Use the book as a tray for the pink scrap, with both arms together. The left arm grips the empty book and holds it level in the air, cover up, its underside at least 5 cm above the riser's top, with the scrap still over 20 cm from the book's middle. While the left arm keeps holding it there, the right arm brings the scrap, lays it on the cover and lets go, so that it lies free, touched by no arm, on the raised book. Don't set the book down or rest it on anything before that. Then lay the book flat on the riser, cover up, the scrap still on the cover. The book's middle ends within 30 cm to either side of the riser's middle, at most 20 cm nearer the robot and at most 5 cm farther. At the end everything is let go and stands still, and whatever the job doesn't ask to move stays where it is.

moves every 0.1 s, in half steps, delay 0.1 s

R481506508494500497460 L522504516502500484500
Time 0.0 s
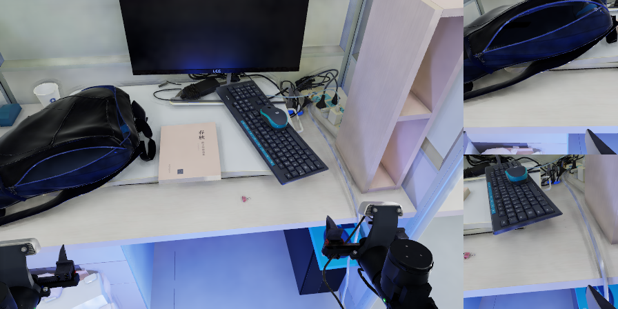C544 R559648354486524596598514511088 L407647338481525595598508518088

R462512516490500497460 L543510531503500468500
R457504522492502495471 L550502540508498459500
R461494526496504498490 L548494543513494455500
R461492526496504498500 L549492545513494453500
R459496526494504499500 L549490545513494453500
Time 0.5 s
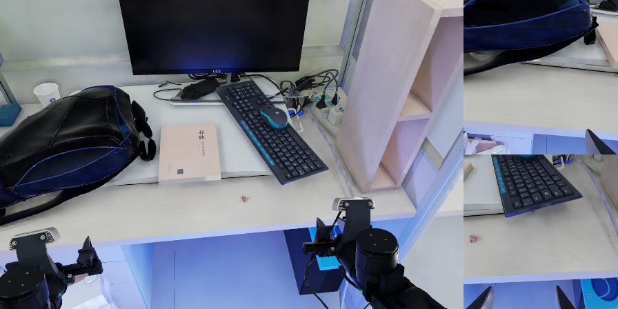C544 R549653357484535592599509513045 L418652345488531594598486517088

R459498528494504499500 L549486545513496453500
R457500528492504499500 L551484548515496451500
R457500528492504499500 L551488548513496451500
R457502526492504499500 L551490548513496451500
R457506526492504497500 L551492548513496453500
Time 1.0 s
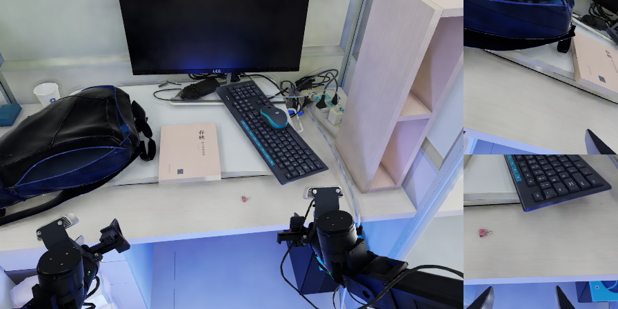C544 R537656363486546588599507512045 L432655356497530595585450518088

R457508526492502497500 L551492548511498453500
R457508526490502497500 L551492550511498453500
R457510526490502497500 L553496548509500453500
R459514526488502497500 L553498548509500453500
R461518524488502495500 L551498548509500453500
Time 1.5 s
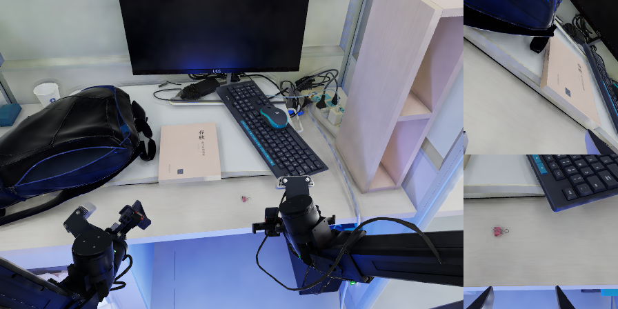C544 R526659369488555583599504512045 L444656368505525597563424517088

R459518524488502495500 L551500548507500452500
R461518524488502495500 L549500549507502452500
R463520526488502495500 L549500549507502452500
R465522526487502495500 L547502551507502454500
R478514514492502497500 L529496531505500470500
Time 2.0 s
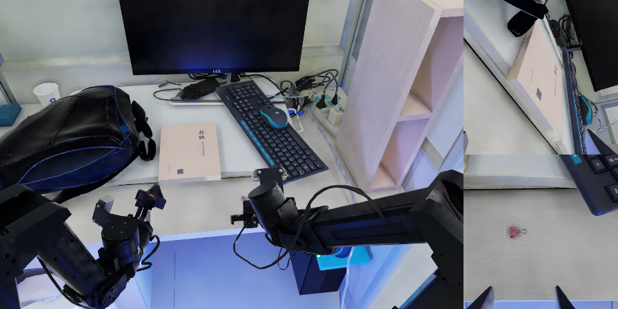C544 R516664376490563577599501512045 L455659380511518598533406514088

R483512512492500497500 L523496527505500472500
R480514516492500497500 L525498533505500472500
R480516518492500497500 L524502535503502472500
R491510511 L514496520504502482500
R495508510496502498500 L510496515504502484500
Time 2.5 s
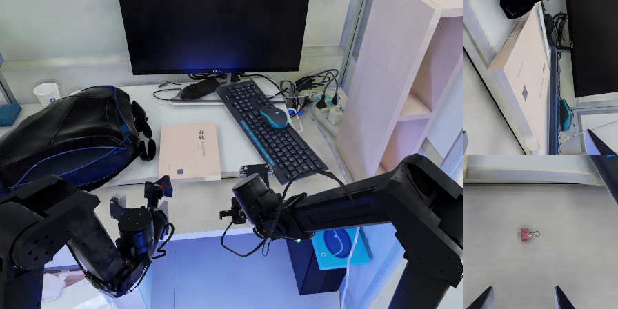C544 R512668379491567573599500512045 L461660386514514598515402512088

R495510512496502498500 L510496519504502484500
R497510510494500499500 L510496521504502484500
R497508508 L508496517503502486500
R497506510496500498500 L506496515503502488500
R497508510 L506496515501502488500
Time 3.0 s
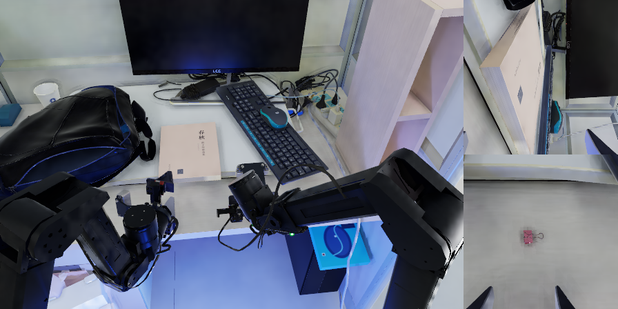C544 R510670381491570571599500512045 L462661390516512598507401511088

R497508508 L506496515503500488500
R497506506498500498500 L507498511501502490500
R497500506 L503496506501502494500
R500498504 L502494504
L502496500
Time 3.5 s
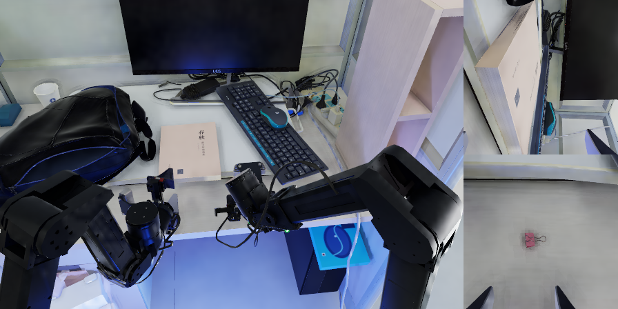C544 R510671383492571570599499512045 L463661393516510598500401510088

hold
hold
hold
hold
hold
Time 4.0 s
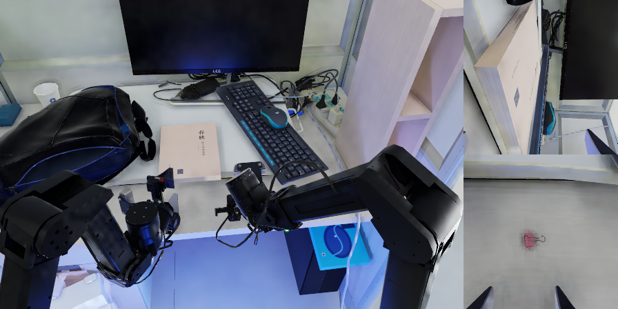C544 R510671383492571570599499512045 L463661393517510598500401511088

hold
hold
L505502525
L509506543
L511514545
L507516525
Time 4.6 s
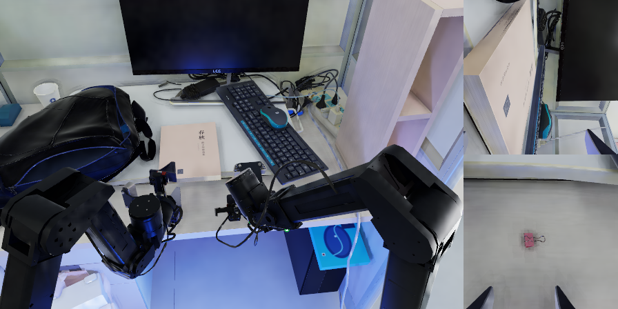C544 R510671383492571570599499512045 L465660399517509598499400509088

L506512521
L503508524
L503508524
L504508521
L504508517
